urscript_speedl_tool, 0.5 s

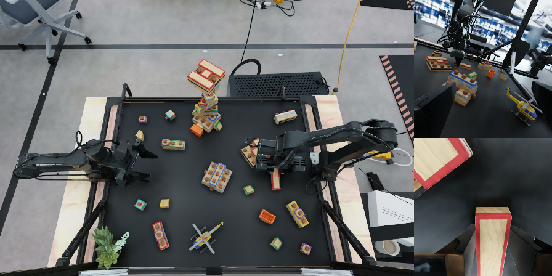R 284 995 294, -1 99 -17, 100 0 -5, 31. L -202 829 268, 99 -1 -17, -16 -36 -92, 80. Camera 1010, 0 91 41, 100 0 0

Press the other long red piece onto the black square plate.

speedl(in_tool([-0.012, 0.000, -0.077, 0.00, 0.00, 0.00]), a=5) # right
rq_move(254) # right
speedl(in_tool([0.000, 0.000, 0.000, 0.00, 0.00, 0.00]), a=5) # left
rq_move(0) # left
